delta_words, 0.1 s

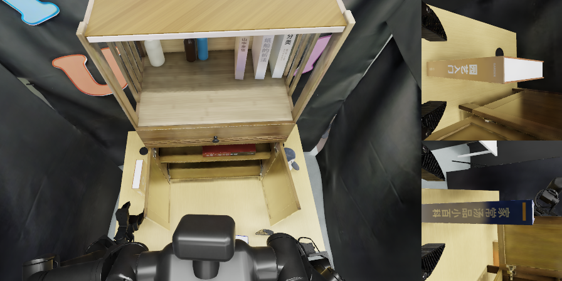R 196 1300 66, -97 24 10, 10 0 99, 86. L -400 1248 256, 2 58 82, 100 -1 -2, 84. Camera 1427, -2 90 44, 100 2 0

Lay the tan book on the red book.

R right 0 tipaway 0 close 1 L left 1 down 3 away 6 tipaway 0 open 1
